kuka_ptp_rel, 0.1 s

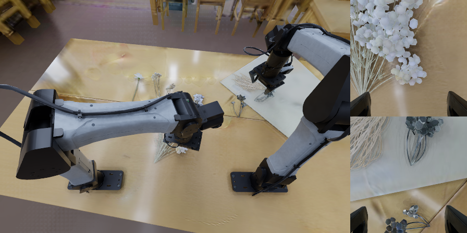R joints -5 111 94 -69 9 56, 380 -368 121, 6 -17 -98, -88 -48 3, 73. L joints -70 107 85 -66 -3 -55, 130 -21 106, 6 -2 -100, -25 -97 0, 73. Camera -32 2 617, 46 1 -89, 1 -100 -1

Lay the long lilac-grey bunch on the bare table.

R: PTP_REL {A1 -2.19, A2 1.48, A3 1.87, A4 -0.50, A5 -1.01, A6 -1.39}
R: GRIP(73.2)
L: PTP_REL {A1 0.09, A2 -0.05, A3 0.03, A4 -0.06, A5 -0.03, A6 0.13}
L: GRIP(73.9)
